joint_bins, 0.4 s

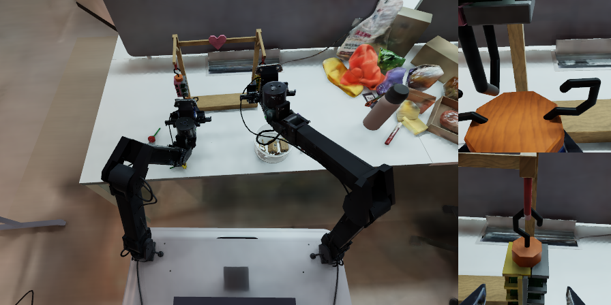R joints 30 97 80 3 26 7, 494 -88 281, 96 9 -25, 10 -100 0, 56. L joints -22 112 53 52 -27 -3, 513 187 131, 98 10 -15, 10 -99 0, 52. Camera -95 13 865, 48 2 -87, 1 -100 -1

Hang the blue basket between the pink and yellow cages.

124 139 139 129 124 127 165 127 125 127 129 129 129 31
